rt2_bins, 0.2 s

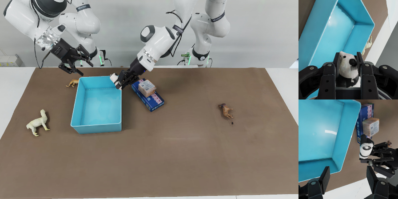R 439 -284 279, 10 61 -79, -32 77 55, 64. L 474 -136 197, 33 -68 -65, 45 -49 74, 31. Camera 1044 -27 873, -59 4 -81, 3 100 3

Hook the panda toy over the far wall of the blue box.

0 128 128 128 128 128 128 68 129 116 130 125 126 128 254
